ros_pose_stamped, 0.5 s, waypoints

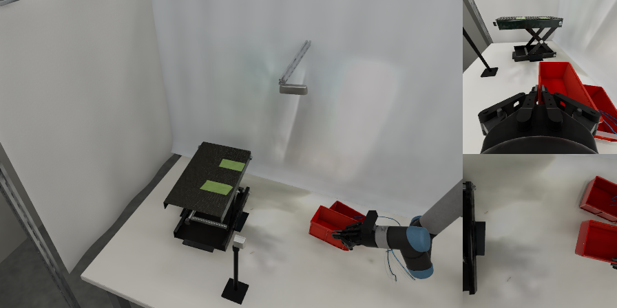R 592 60 168, 83 -17 -53, -19 -98 2, 7. Camera 628 969 1218, 31 -72 -63, -92 -39 -1
pose: {position: {x: 0.5921, y: 0.0595, z: 0.1678}, orientation: {x: 0.871, y: -0.078, z: 0.482, w: 0.054}}
gripper: {position: 0.0065}

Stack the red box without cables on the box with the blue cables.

pose: {position: {x: 0.5521, y: -0.0815, z: 0.1663}, orientation: {x: 0.867, y: -0.117, z: 0.477, w: 0.079}}
gripper: {position: 0.0005}
